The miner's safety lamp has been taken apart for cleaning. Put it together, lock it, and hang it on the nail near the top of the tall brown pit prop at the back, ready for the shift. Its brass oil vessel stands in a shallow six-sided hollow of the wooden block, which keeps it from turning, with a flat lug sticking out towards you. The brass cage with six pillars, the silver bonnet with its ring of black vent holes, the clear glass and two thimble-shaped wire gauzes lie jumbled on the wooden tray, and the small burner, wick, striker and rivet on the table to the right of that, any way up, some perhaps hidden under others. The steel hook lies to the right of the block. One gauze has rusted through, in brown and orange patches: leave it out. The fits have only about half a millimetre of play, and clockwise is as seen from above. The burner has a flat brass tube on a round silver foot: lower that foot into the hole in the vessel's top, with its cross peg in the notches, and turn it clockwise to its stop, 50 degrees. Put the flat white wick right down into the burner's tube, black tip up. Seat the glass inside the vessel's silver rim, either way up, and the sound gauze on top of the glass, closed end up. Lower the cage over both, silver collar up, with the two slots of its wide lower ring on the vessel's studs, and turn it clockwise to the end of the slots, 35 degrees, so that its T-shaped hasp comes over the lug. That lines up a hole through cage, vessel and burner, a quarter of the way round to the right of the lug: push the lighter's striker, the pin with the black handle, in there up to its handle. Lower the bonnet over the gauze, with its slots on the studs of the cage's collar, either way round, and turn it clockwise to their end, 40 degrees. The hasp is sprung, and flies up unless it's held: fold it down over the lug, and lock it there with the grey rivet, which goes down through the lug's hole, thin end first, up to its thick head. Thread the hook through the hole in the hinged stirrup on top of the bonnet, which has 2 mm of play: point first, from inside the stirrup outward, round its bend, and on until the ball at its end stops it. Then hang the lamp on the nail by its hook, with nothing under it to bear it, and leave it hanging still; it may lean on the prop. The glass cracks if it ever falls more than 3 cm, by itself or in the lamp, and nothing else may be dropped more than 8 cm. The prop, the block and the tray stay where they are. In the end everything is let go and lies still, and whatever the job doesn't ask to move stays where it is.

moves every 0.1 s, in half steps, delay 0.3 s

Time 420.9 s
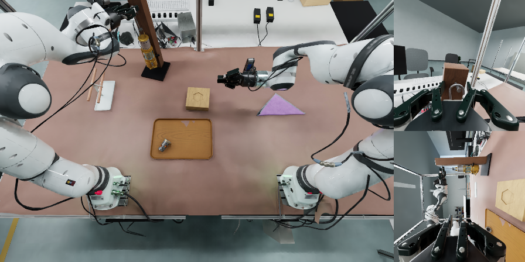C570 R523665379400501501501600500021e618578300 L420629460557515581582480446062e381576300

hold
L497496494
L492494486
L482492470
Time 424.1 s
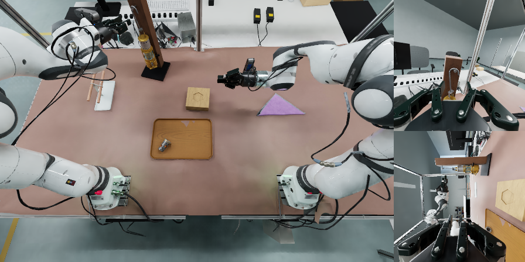C570 R523665379400501501501600500021e618578300 L413630440557517581582480446062e375568283

L501502503
L501502503
L503502504
L501502503
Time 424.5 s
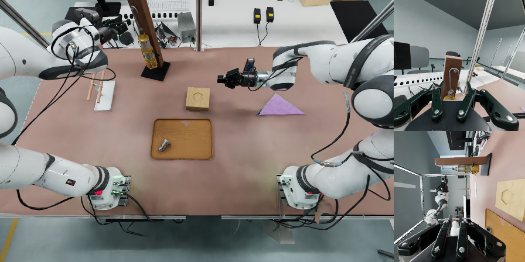C570 R523665379400501501501600500021e618578300 L413630440557517581582480446062e375568283

L501502503
L501502503
L501502503
L501502503
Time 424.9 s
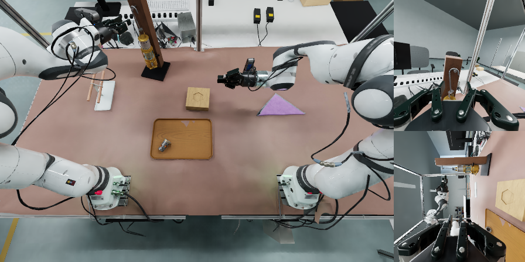C570 R523665379400501501501600500021e618578300 L413630440557517581582480446062e375568283

L501502503
hold
hold
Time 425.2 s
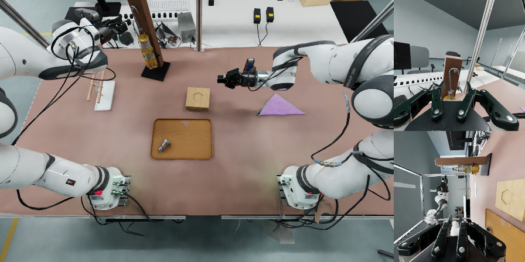C570 R523665379400501501501600500021e618578300 L413630440557517581582480446062e375568283

done
